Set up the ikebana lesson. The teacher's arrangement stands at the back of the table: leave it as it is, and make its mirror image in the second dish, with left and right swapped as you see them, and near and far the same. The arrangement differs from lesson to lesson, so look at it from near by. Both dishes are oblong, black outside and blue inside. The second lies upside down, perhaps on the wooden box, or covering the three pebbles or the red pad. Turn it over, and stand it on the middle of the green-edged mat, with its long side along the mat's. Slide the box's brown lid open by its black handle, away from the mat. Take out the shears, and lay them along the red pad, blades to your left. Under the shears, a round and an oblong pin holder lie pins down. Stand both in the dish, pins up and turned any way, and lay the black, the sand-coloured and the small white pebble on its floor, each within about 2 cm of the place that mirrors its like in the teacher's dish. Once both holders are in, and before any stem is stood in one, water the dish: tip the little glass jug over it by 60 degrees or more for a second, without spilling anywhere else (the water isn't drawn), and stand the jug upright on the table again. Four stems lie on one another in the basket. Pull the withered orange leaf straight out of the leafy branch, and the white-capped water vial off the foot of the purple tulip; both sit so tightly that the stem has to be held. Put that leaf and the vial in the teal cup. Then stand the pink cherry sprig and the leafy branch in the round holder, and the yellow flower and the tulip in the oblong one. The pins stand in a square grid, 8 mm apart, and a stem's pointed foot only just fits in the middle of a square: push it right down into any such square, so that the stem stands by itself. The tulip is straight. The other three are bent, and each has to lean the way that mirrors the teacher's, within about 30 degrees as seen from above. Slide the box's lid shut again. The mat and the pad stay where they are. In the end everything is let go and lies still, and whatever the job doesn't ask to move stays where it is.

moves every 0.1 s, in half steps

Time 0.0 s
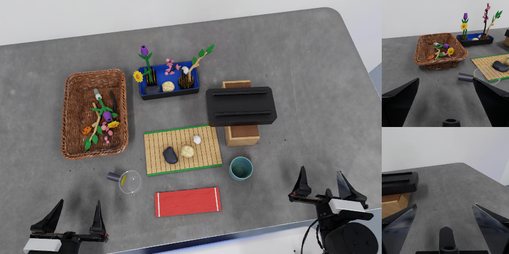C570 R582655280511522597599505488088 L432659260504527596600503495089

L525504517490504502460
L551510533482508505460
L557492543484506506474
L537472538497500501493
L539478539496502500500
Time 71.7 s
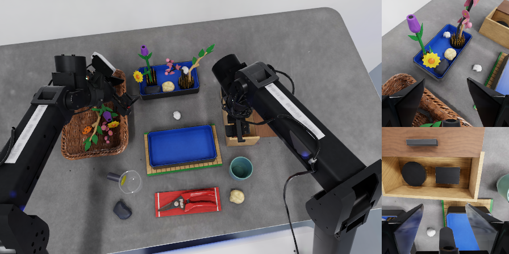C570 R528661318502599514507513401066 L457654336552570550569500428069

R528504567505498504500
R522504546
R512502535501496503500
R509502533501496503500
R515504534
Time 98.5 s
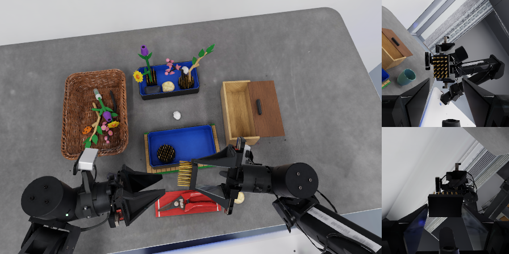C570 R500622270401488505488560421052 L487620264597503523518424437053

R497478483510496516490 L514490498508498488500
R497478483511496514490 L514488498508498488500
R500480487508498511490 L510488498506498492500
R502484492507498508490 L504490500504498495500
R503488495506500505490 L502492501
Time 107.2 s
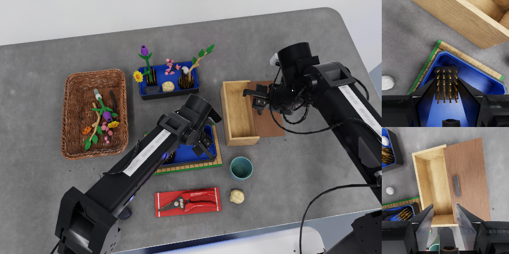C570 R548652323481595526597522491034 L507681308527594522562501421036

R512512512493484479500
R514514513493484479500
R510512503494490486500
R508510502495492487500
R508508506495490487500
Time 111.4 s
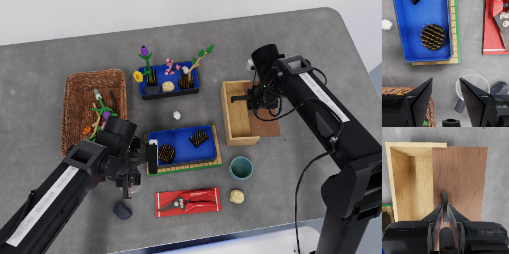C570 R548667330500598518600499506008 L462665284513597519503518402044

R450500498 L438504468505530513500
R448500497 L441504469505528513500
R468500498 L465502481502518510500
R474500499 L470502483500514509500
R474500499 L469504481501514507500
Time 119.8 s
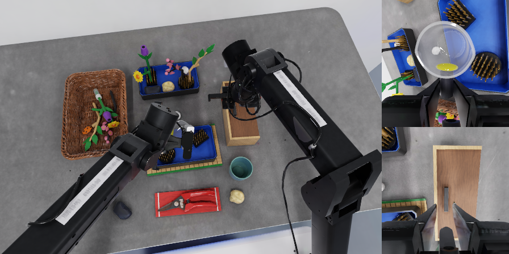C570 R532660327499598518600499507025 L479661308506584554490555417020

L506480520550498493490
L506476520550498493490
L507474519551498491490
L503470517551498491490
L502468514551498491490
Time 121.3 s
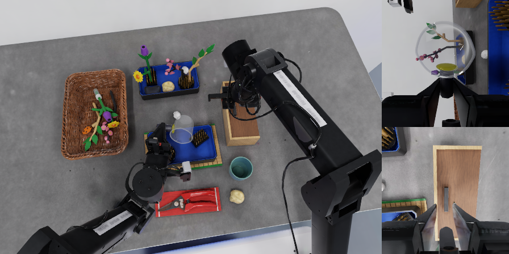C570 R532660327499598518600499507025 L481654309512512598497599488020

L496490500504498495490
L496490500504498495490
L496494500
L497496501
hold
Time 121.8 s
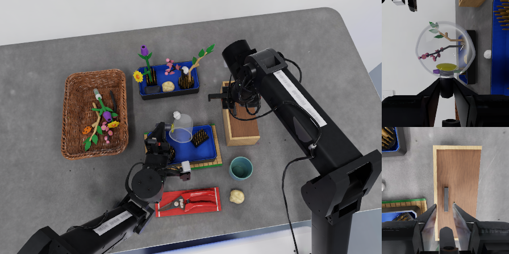C570 R532660327499598518600499507025 L480653310512510599499599490020

hold
hold
L499504502486500502490
L500510504469500505490
L502514505457500506490
L501524503454502507490
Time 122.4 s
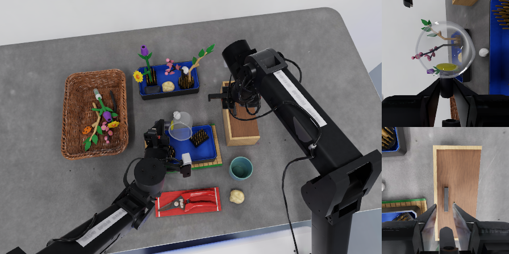C570 R532660327499598518600499507025 L480653311510527596498596473020

L503530499453504506490
L503528499453502506490
L502524496454502504490
L501522494455502505490
L499522493454502507490
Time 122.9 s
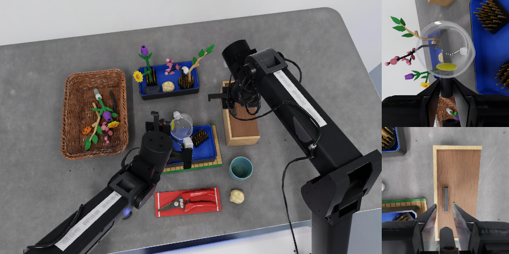C570 R532660327499598518600499507025 L480656312509557581495582443020

L500522491453504506490
L500524487453504506490
L499522484453502506490
L500522482453502506490
L499520479451502505490
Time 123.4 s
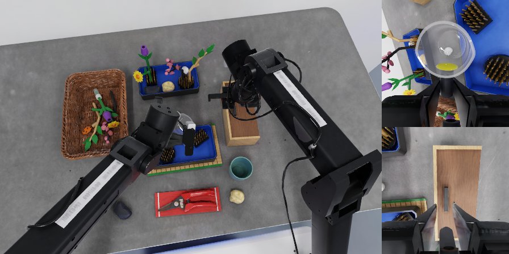C570 R532660327499598518600499507025 L480658312506581558492558419020

L497520479451504505490
L496520476451504505490
R471508499504490500524 L495518473455504505490
R441514498506480501524 L494516471460504505490
R423518498507476503512 L495512473465504503490
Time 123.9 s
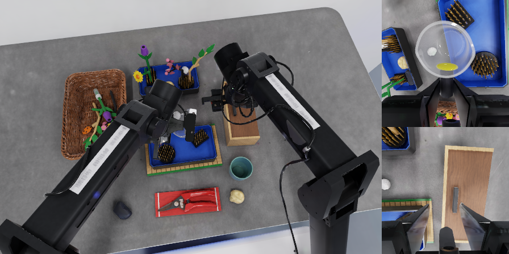C570 R526662327498598520599499513047 L480660310504595532490532406020

R422522500509474504500 L477512460474506503490
R425522504509474504500 L461510448481508502490
R425522504509474504500 L455504445486510502490
R424522501507474503500 L455500447491512500490
R424520501509474504500 L452502443494514499490
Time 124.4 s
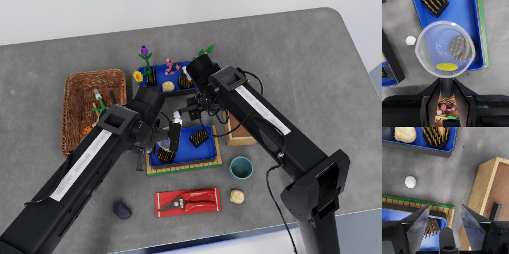C570 R509667326492596526595500533048 L470662300502598522487522403020

R422520500509474504500 L447502443496514498490
R448514502505482503500 L469500463499512497490
R450514502505482504500 L471500464496512498490
R439516502507478503500 L461504452496512498490
R422520500509474504500 L447504439496514498490
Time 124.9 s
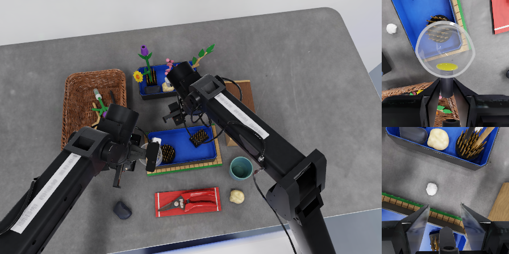C570 R496670327486595529588499547048 L458662290504597522481522404020

R444514497505482504500 L470500461496512498490
R476506499503492504500 L474510463496512498490
R494502504 L464524454495512497490
R497502505 L453528446495512497490
R496502503 L474516465496510498490
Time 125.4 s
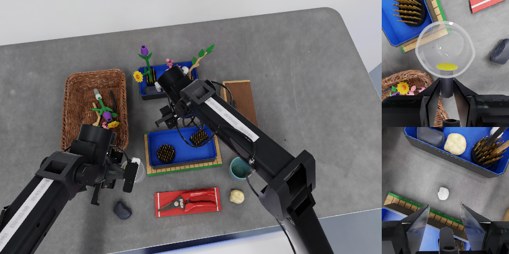C570 R491671326483594530585499552048 L448666281504598521476522405020

R495502502 L488522474496510498490
R497502501 L491532478497510496490
R498502499 L488536474496508498490
L493524481497508496490
L500520487497506496490
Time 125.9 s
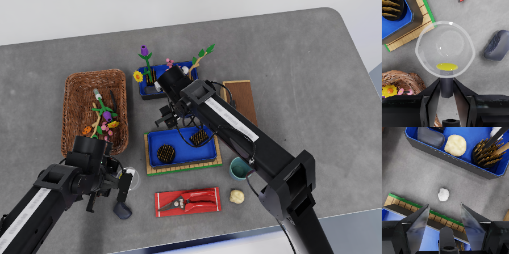C570 R491671326483594530585499552048 L444673278505598522473522406020

L504520491497504496490
L507520490495504496490
L507518490495504497490
L505516489495504497490
L505516489495504497490
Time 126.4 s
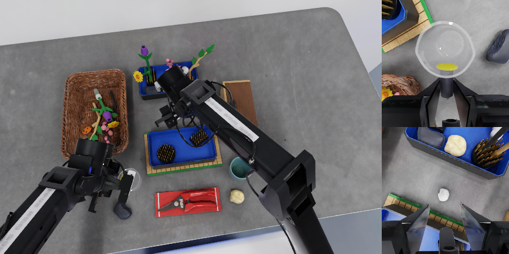C570 R491671327483594530585499552048 L444677278505597522473523406020

L505518489496504498490
L505512489496504498490
L505506489495504497490
L505502489495504497490
L505502489495504497490
L505502489495504497490
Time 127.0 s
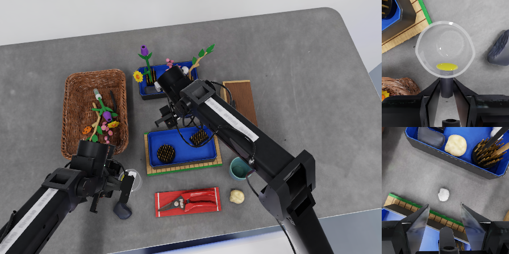C570 R491672326483594530585499552048 L444678278505597522473523406020

L505502489495504497490
L504500491
L503500495
hold
hold
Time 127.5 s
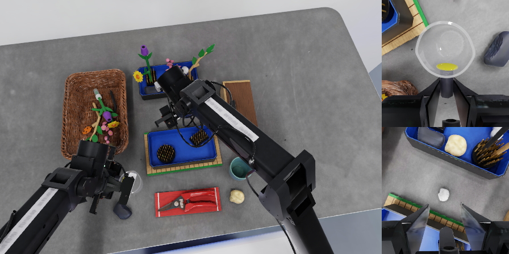C570 R491672326483594530585499552048 L445679277507598520472521406020

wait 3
R495512502500516500500 L500500500500500500521
R491524505499532502500 L500500500500500500521
R489532508500538500500 L500500500500500500517
R491532514502538501500
R498534517502526501500 L497484496
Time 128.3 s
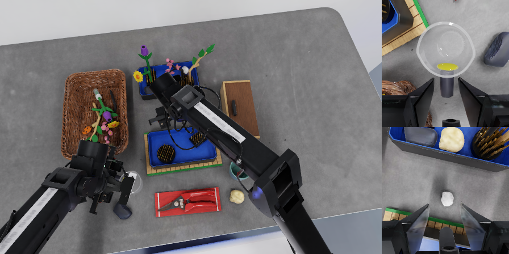C570 R488679327488594532594500535048 L445678277507598520472521406039

R499538520500514500500 L495466491
R499530520503506499500 L494450488
R503522517 L495448487
R503508512 L497470488
R505504509 L498490490
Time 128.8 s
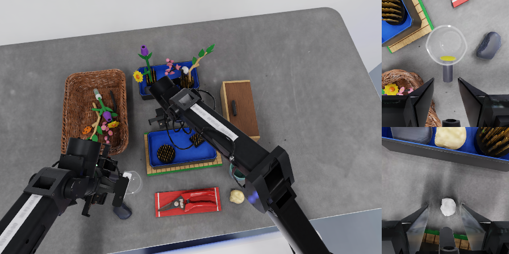C570 R487685329489594533595500532048 L444669275507598520472521407039

R505500507 L498500495
R505498507501504498460
R505498504500504500460
R504500500500502500466
R503500499500500500477
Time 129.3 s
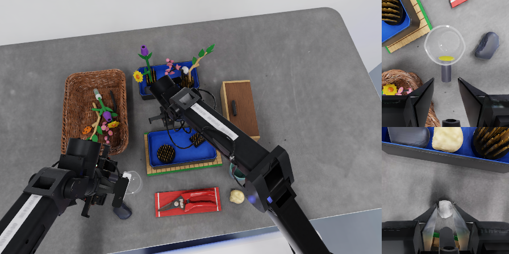C570 R488684330490594534595500531024 L444669275507598520472521406039

R503500499500500500477
R503500499498500499477
R503488499
R501474498
R498468499504500502490
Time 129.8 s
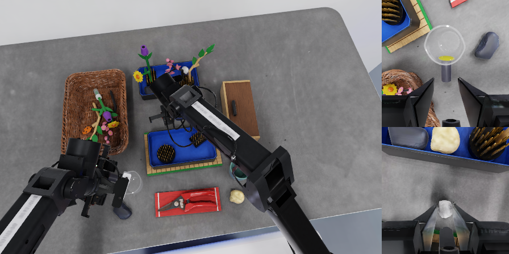C570 R489682330491594533595499530024 L444669275507598520472521406039

R498472499
R496472500
R494474499505500504490
R494474499505500504490
R492474503505500504490
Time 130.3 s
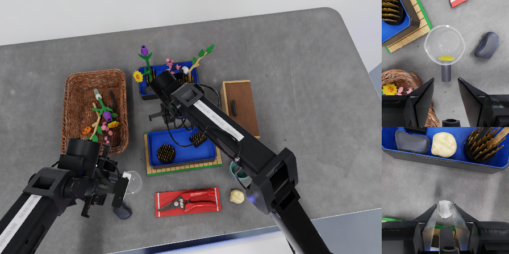C570 R489678330490593534595499530024 L444669275507598520472521406039

R492476503
R495478502
R496486500
R496492498
R496490500
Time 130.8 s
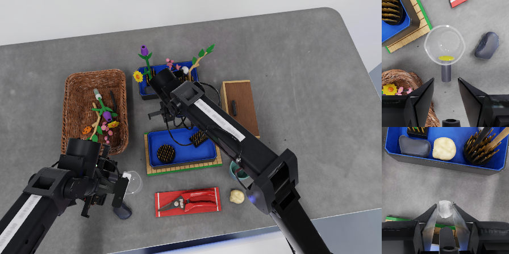C570 R489676330490593535595500530024 L444669275507598520472521406039

R496490500
R496490500
R495490502
R496494500
R496496500
hold
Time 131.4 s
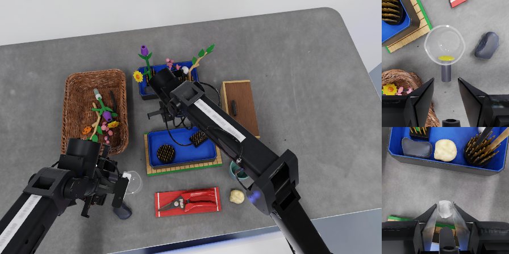C570 R488675330489593535595500530024 L444669275507598520472521406039

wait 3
R488484479500496500490 L471500495500490500500
R477468456500494500490 L442502492500478500500
R468458438498492499490 L427500489500472500500
R481476457496494498490 L454500493500484500500
R485498457495494496490 L463500493500484500500
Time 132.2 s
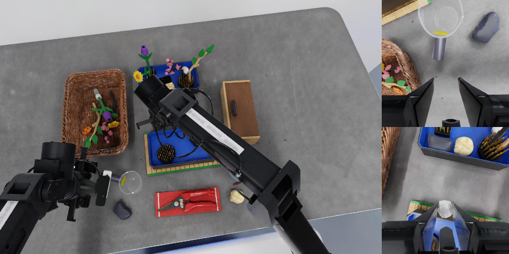C570 R482668321487593535594500535024 L432669273504598521486521403039

R480504446495494496490 L459502489499480497500
R469502432497492496490 L450502489499474497500
R471502446498492499490 L466500492499482497500
R482522464 L502502486496476494536
R489542472498498499490 L532506475494466488536
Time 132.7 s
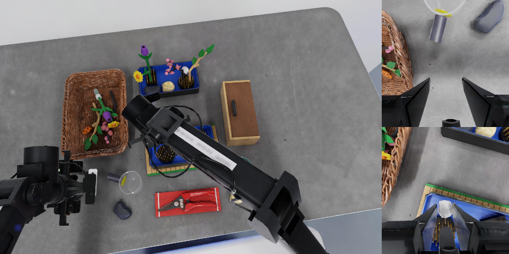C570 R477671309487594533592499540024 L427669270503598520504520402061

R494558486 L543508470494458486522
R493562492 L543508470494454486505
R497538501 L542506473494454486500
R499518502 L544506473494454486500
R499508502 L544506473494454486500
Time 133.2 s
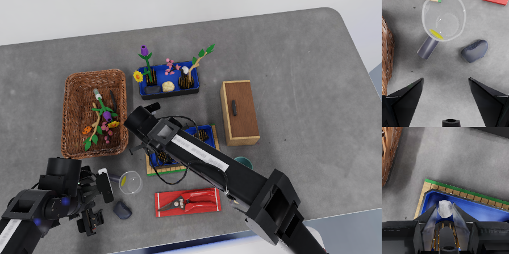C570 R476679307486593533591499540024 L437671262506599516537512408074

R503508499 L544506473494454486500
R503508499 L526502484495470491500
R503508499 L522502486495472491500
R503506499 L525504485495472491500
L528504484495472491500
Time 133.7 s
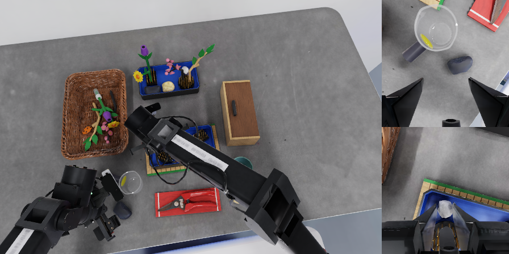C570 R476679307487594532592499540024 L444672258510599513557506418074

L517500493498482495500
L513500495500484496500
L514502494500484496500
L516502494500484496500
L514500498500486496500
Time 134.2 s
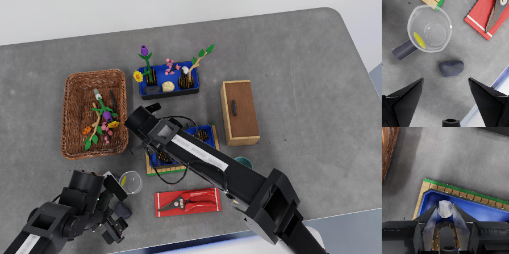C570 R476679307487594532592499540024 L448673255511599512567502426074

L514500498500486496500
L514500498500486496500
L512500499502488496500
L505498503503494499500
L502498505
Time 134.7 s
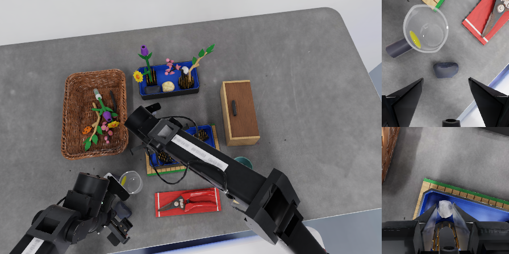C570 R476680307487594532592499540024 L450673253512599512573499432074

L501498507
L501498507
L501498507
L499498506
L500498504
hold
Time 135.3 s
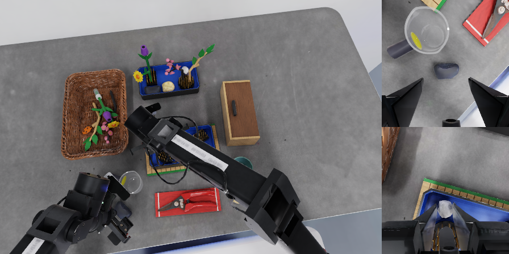C570 R476680307487594532592499540024 L450673254512598513573500432074

hold
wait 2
R500500500500500500514 L502526501500496500500
R500500500500500500507 L506552501
L508560502
L507550508
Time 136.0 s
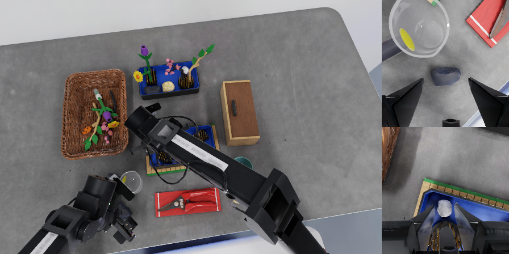C570 R476680307487594532592499540031 L451682254512599512574500433074

R503482495 L505536509
R506466487 L504528506
R506448483 L504516502
R504440482 L501508498
R502460487 L499504497
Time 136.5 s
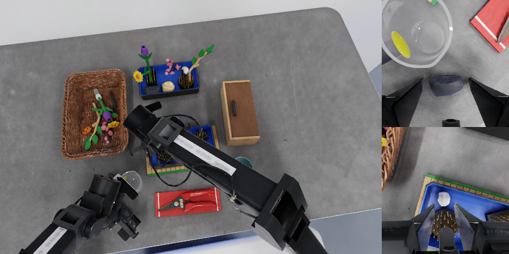C570 R478672304487594531591499540031 L452686255512598514574500433074

R500478496 L499504497500498500460
R498490499 L499504497500498500460
R497490501 L497504496500500500460
R497490501 L498504495497500501460
R497490501 L497504496497500501460
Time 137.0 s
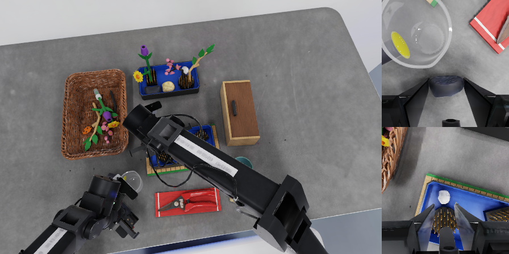C570 R478671304487594531591499540031 L453686256513598514575500434055

R497492501 L497504496497500501460
R497492501 L497502496
R499496502 L497502496
L497502496
L497504496
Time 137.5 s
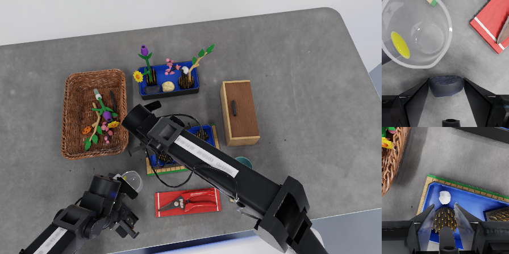C570 R478670304487594532591499540031 L453686256513598514575500434055

L497490496
L497476496
L499468497
L502468501
L503474499
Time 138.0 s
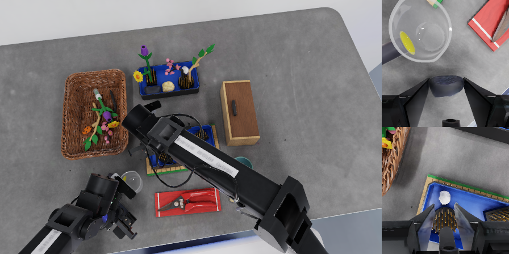C570 R478670304487594532591499540031 L452681255512598513575500434055

L503478499
L502480501
L502480501
L502478501
L502480501
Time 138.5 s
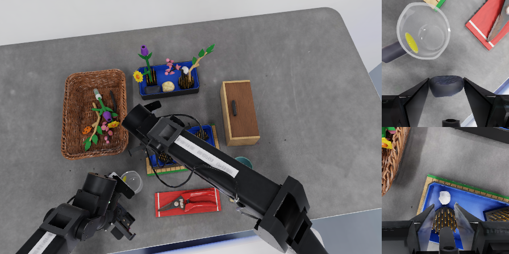C570 R478670304487594532591499540031 L452678255512599513575500434055

L502486501
L504492502
L503494504
L503494504
L503494504
L503494504
L504496502
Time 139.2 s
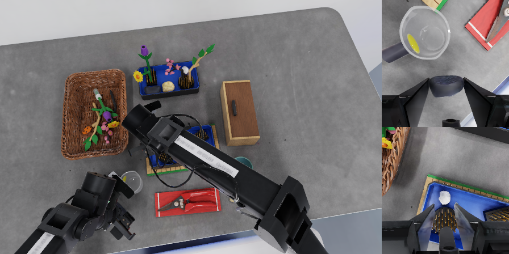C570 R478670304487594532591499540031 L452677255512598513575500434055

hold
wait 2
R525486508500506500500 L526488492501490498490
R552472516500512500500 L551480487501480498490
R565462522500516500500 L561476485500474500490
R549474517500514500500 L538484490499476502490
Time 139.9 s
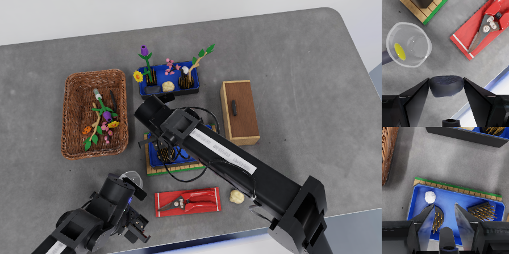C570 R486665308489593534594499533031 L462673253512598515580499440055

R549484513498512499500 L534488499499476502490
R557486512498514499500 L542488505499472502490
R566478519498516499500 L556486509500470500490
R548484516500512500500 L534492508500478500490
R550494515498512499500 L531498519501478503490
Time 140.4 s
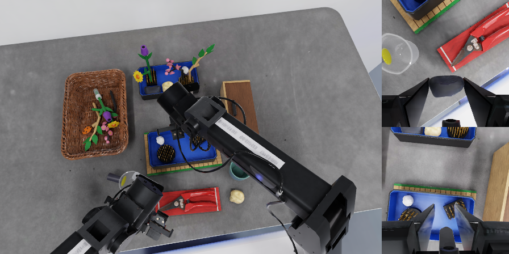C570 R499661312493594535597499523031 L472670254510598515589498455055

R557500514498514499500 L538500532500474504490
R569496522500518500500 L550498540502472501490
R549494517501514503500 L531500528502478501490
R548498516499512502500 L530500530501478503490
R556500518499514502500 L539500539501476503490
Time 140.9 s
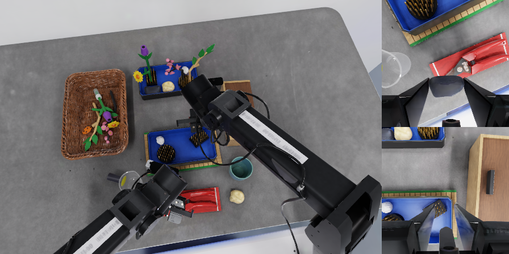C570 R513660316498594535599499511031 L483669261508598516596497471055

R569500522499516502500 L545502544501474503490
R549498517500512500500 L529502532501480503490
R546500515500512500500 L526502533502480505490
R556500518500514500500 L530500543502478505490
R571500523500516500500 L536502551503476504490
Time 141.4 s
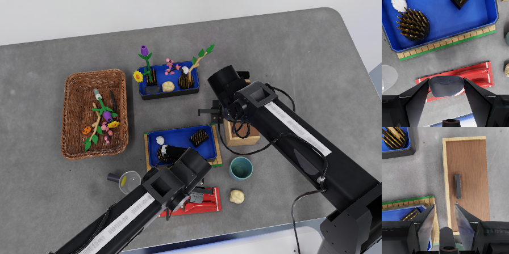C570 R529661321502594534600498498031 L494669271505598517599497487055

R551498518502512501500 L521504535501482503490
R549498515500510500500 L517504539500482504490
R557498516499512502500 L522502551500482504490
R572500521499516502500 L526504561502480505490
R549500515499510502500 L513504542502484505490
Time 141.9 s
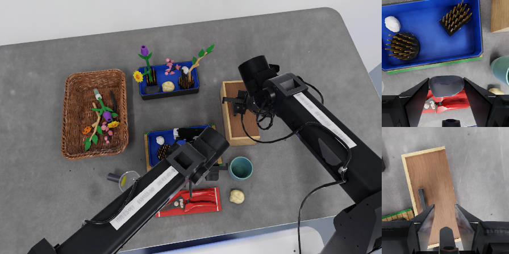C570 R543660325506594534599499485031 L502669281504598518600496499055

R541500493497502501532 L510506545499484506490
R549500477497498501532 L516506559499482506490
R556500476497498501519 L516508563500482504490
R545500462496494500500 L505514545499486506490
R530500443495486502500 L502518532499490506490
